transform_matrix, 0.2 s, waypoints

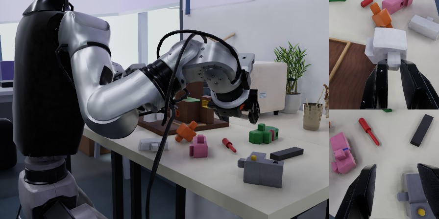R 236 -300 99, 68 36 -64, 48 -88 1, 46. L 231 36 71, 14 -85 -51, -99 -16 0, 14. Camera -232 -733 236, 55 81 -19, 83 -56 0
right matrix: 0.551 0.482 0.681 0.236 0.316 -0.876 0.365 -0.300 0.772 0.014 -0.635 0.099; gripper: 0.046
left matrix: 0.081 -0.987 0.141 0.231 -0.507 -0.162 -0.847 0.036 0.858 -0.003 -0.513 0.071; gripper: 0.014

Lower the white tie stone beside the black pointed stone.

right matrix: 0.550 0.480 0.684 0.237 0.311 -0.877 0.365 -0.300 0.775 0.012 -0.632 0.099; gripper: 0.047
left matrix: 0.173 -0.935 0.311 0.241 -0.460 -0.355 -0.813 0.041 0.871 -0.003 -0.492 0.082; gripper: 0.001
